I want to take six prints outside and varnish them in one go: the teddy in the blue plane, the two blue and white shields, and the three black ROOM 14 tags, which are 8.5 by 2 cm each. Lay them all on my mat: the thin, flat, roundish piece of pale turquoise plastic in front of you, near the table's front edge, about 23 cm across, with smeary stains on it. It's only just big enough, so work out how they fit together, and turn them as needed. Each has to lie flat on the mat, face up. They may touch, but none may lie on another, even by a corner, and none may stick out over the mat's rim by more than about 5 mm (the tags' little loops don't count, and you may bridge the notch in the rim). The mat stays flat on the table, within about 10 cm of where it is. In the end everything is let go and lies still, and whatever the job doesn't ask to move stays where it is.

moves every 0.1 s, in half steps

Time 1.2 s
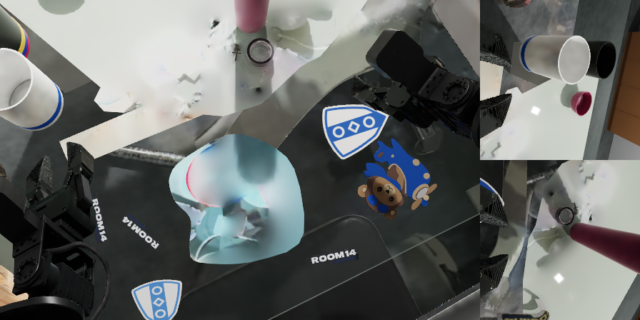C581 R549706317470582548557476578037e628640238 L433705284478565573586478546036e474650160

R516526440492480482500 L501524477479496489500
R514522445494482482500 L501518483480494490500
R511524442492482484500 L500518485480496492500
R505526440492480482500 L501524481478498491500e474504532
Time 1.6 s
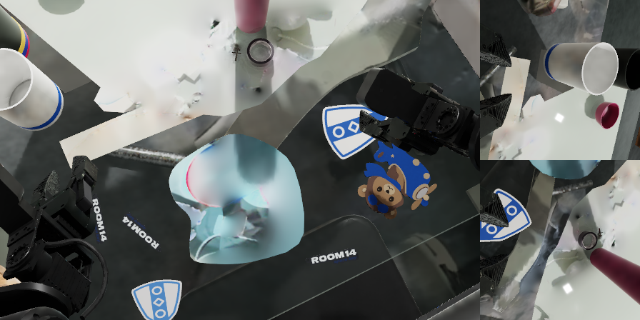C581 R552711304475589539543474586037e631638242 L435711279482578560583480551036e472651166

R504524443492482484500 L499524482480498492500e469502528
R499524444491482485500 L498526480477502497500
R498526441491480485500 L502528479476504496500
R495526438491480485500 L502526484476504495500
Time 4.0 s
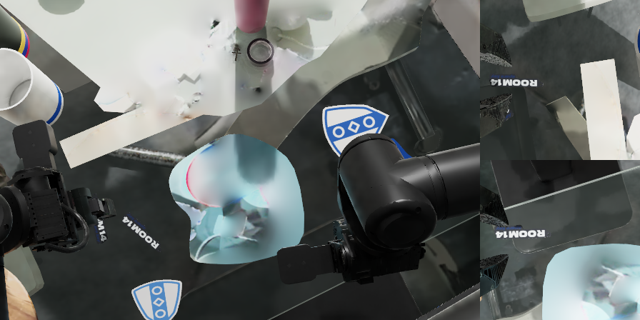C581 R544735247499600500483499599037e604641272 L439735261500600502596500529036e441641195

R497506497501496498500 L503504497e470478509
R496506494499494497500 L492504494495504502500
R494504493 L497504497
R496502498e489492517
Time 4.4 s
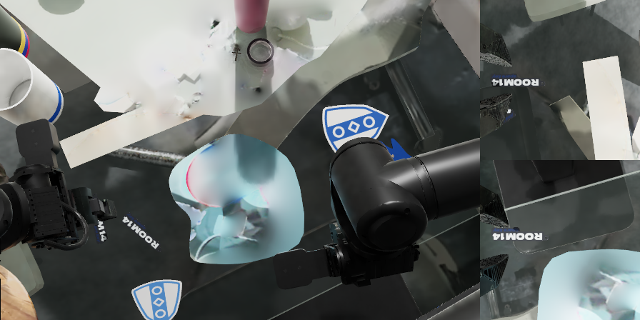C581 R543736246500600500481500598037e601640274 L438736261500600499596500527036e438638196

Re493490517 Le491492501
R501500509 Le492492499
R502500505 L496500498
hold
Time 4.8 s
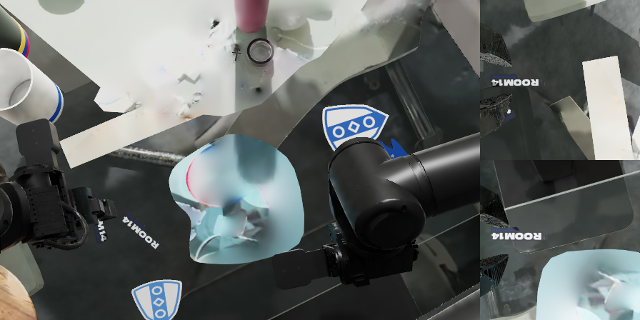C581 R543736247500600500480500598037e600639276 L438736261500600499596501527036e437637196

hold
hold
hold
hold
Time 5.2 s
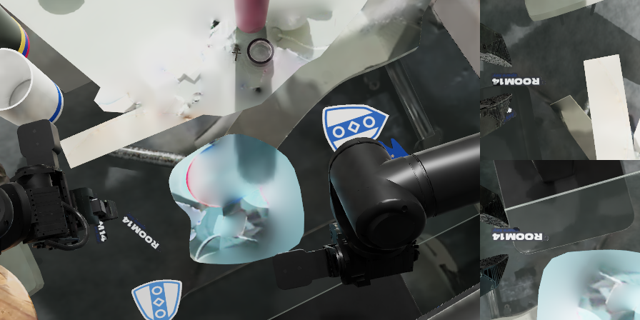C581 R543736246500600500480500598037e601639276 L439736260500600499596500527036e437637196

hold
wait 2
L500504496
L501508492
L503510488
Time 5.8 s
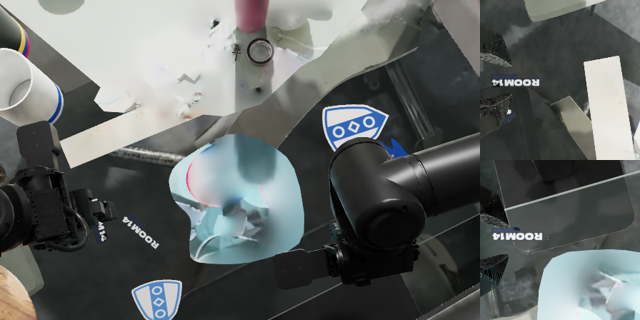C581 R543736247500600500480500598037e601639276 L438737260500600500596500527036e436637196

L504512491e488490493
L501514492e486488497
L497516492
L500516496
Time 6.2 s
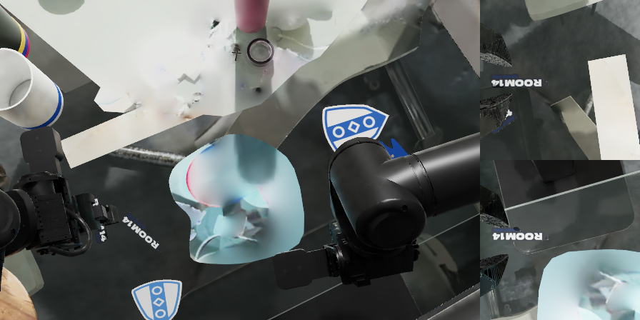C581 R543736247500600500480500598037e601639276 L438740259500600500596501527036e435636195

L501510498
L503510499
L502512501
L503510499
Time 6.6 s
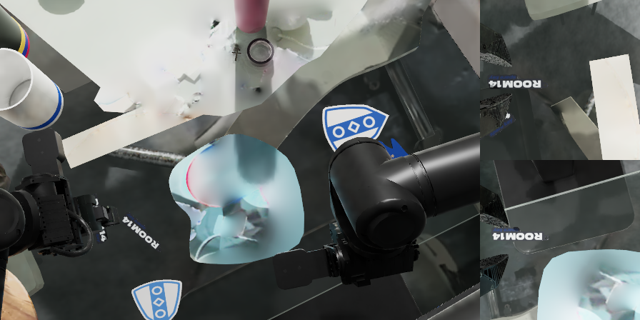C581 R543736247500600500480500598037e601639276 L438742258500600499596501527036e435636196

L502506501e492492503
L502506501e490492502
L499506497
L501506498
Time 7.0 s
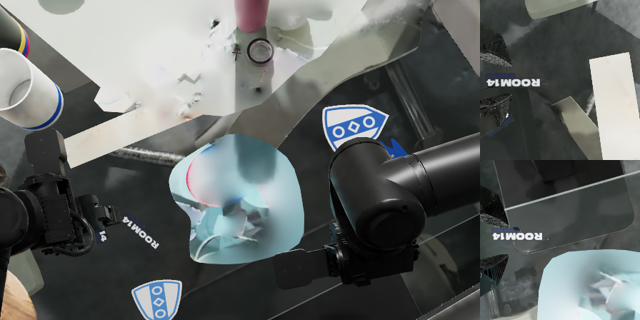C581 R543736247500600500480500598037e601639276 L439743259500600499596500527036e434635196

L501506498
L500506500
L502506501
L502504501
